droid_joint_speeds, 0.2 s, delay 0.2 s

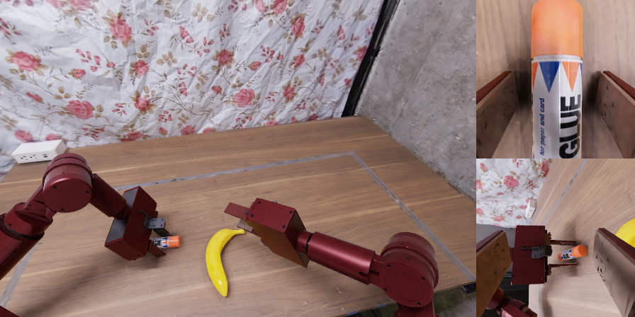R joints 148 -96 -104 -103 39 74 50, 555 -1 155, 57 76 -32, 5 -42 -91, 52. L joints 8 83 -46 -83 -60 102 29, 576 197 16, 4 -36 -93, -99 -10 0, 48. Base. Camera 271 -1 553, 77 0 -64, 0 -100 0

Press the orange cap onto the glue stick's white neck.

[0.00, 0.00, 0.00, 0.00, 0.00, 0.00, 0.00, 0.30, -0.23, 0.00, -0.13, -0.06, -0.17, 0.27, -0.13, 0.35, 0.000, 0.000, 0.00]
